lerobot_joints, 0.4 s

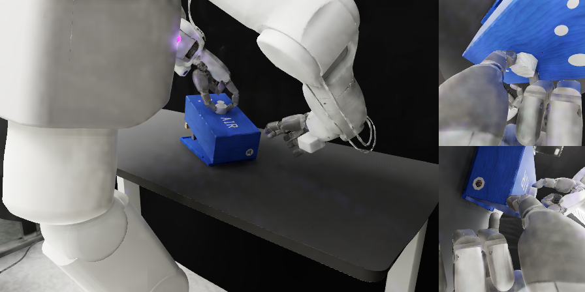R joints 34 -56 35 74 -73 27 25, 371 -197 91, -35 87 -35, -85 -14 50, 25, tips -41 -82 195, -38 -113 194, -19 -80 97, 0 -82 92, 20 -87 81. L joints 122 -5 -59 108 -63 -22 -28, 365 -37 141, -2 -7 -100, 89 -45 2, 30, tips -43 81 196, -42 120 197, -17 78 100, 1 80 93, 21 82 84. Camera -416 -699 347, 73 62 -30, 65 -76 0
{"right_j1.pos": 34.5, "right_j2.pos": -56.0, "right_j3.pos": 35.4, "right_j4.pos": 74.0, "right_j5.pos": -73.4, "right_j6.pos": 26.9, "right_j7.pos": 24.7, "right_grip.pos": 26, "right_thumb_x.pos": -41.2, "right_thumb_y.pos": -82.5, "right_thumb_z.pos": 194.7, "right_index_x.pos": -37.9, "right_index_y.pos": -113.0, "right_index_z.pos": 194.2, "right_middle_x.pos": -19.2, "right_middle_y.pos": -79.8, "right_middle_z.pos": 96.6, "right_ring_x.pos": 0.3, "right_ring_y.pos": -82.0, "right_ring_z.pos": 92.4, "right_little_x.pos": 20.0, "right_little_y.pos": -87.4, "right_little_z.pos": 80.9, "left_j1.pos": 122.5, "left_j2.pos": -4.8, "left_j3.pos": -58.8, "left_j4.pos": 108.3, "left_j5.pos": -63.4, "left_j6.pos": -21.5, "left_j7.pos": -27.6, "left_grip.pos": 31, "left_thumb_x.pos": -43.5, "left_thumb_y.pos": 81.4, "left_thumb_z.pos": 195.9, "left_index_x.pos": -41.8, "left_index_y.pos": 119.9, "left_index_z.pos": 197.2, "left_middle_x.pos": -16.6, "left_middle_y.pos": 78.2, "left_middle_z.pos": 100.3, "left_ring_x.pos": 1.2, "left_ring_y.pos": 79.6, "left_ring_z.pos": 93.0, "left_little_x.pos": 20.8, "left_little_y.pos": 82.4, "left_little_z.pos": 84.1}

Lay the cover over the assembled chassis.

{"right_j1.pos": 34.5, "right_j2.pos": -56.0, "right_j3.pos": 35.4, "right_j4.pos": 74.0, "right_j5.pos": -73.4, "right_j6.pos": 26.9, "right_j7.pos": 24.7, "right_grip.pos": 28, "right_thumb_x.pos": -40.9, "right_thumb_y.pos": -83.3, "right_thumb_z.pos": 194.3, "right_index_x.pos": -37.8, "right_index_y.pos": -112.8, "right_index_z.pos": 194.1, "right_middle_x.pos": -19.2, "right_middle_y.pos": -79.9, "right_middle_z.pos": 96.5, "right_ring_x.pos": 0.2, "right_ring_y.pos": -82.0, "right_ring_z.pos": 92.4, "right_little_x.pos": 20.0, "right_little_y.pos": -87.5, "right_little_z.pos": 80.9, "left_j1.pos": 122.6, "left_j2.pos": -5.6, "left_j3.pos": -59.5, "left_j4.pos": 108.2, "left_j5.pos": -63.8, "left_j6.pos": -21.6, "left_j7.pos": -26.8, "left_grip.pos": 0, "left_thumb_x.pos": -43.4, "left_thumb_y.pos": 81.3, "left_thumb_z.pos": 195.9, "left_index_x.pos": -41.7, "left_index_y.pos": 119.7, "left_index_z.pos": 197.2, "left_middle_x.pos": -16.6, "left_middle_y.pos": 78.2, "left_middle_z.pos": 100.3, "left_ring_x.pos": 1.2, "left_ring_y.pos": 79.7, "left_ring_z.pos": 92.9, "left_little_x.pos": 20.8, "left_little_y.pos": 82.4, "left_little_z.pos": 84.1}
